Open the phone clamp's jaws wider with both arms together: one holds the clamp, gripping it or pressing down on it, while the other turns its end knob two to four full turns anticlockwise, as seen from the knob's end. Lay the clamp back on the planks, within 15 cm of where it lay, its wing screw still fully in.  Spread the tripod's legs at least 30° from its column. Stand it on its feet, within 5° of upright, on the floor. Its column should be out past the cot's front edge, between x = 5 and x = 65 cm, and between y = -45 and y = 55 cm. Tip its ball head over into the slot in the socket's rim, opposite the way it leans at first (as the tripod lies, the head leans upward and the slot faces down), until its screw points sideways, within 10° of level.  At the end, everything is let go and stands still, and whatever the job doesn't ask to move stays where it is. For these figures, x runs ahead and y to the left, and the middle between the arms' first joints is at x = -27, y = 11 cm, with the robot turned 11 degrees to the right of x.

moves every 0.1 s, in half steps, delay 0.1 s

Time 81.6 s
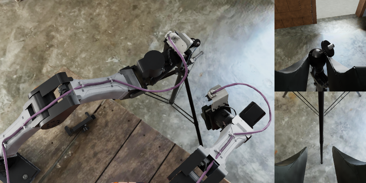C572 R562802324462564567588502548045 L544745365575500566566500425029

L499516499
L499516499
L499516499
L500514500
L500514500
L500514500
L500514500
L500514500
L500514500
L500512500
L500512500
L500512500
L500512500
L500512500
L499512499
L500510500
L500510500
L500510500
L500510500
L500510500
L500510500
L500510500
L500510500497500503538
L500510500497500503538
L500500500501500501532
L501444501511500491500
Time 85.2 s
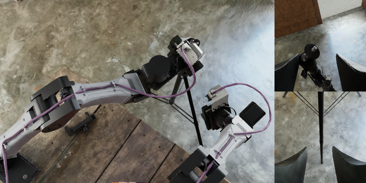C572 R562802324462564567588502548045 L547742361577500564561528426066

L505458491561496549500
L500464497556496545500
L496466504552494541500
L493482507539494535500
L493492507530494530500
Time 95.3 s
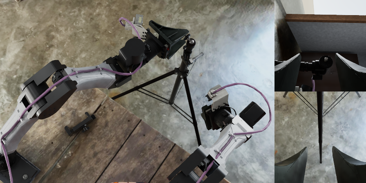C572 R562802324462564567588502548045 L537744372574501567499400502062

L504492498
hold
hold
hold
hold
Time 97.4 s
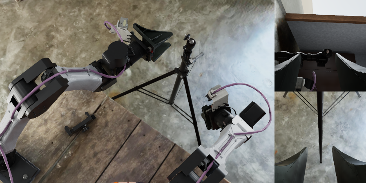C572 R562802324462564567588502548045 L525747370574502567499400504062

L483464495
L483464495
L486466498
L492478500
L494496500
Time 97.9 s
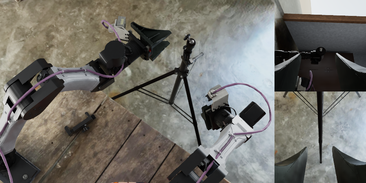C572 R562802324462564567588502548045 L523742370574500567497400503062

L499506499
L500506500
hold
hold
hold
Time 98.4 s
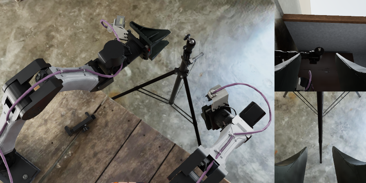C572 R562802324462564567588502548045 L523742370574500567498400503062

hold
hold
hold
hold
hold
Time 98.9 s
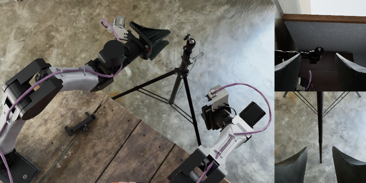C572 R562802324462564567588502548045 L523742370574500567498400503062

hold
hold
hold
hold
hold
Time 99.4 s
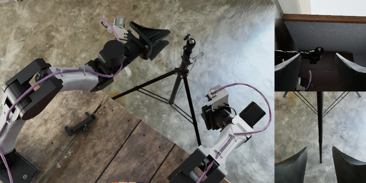C572 R562802324462564567588502548045 L523742370574500567498400503062

done
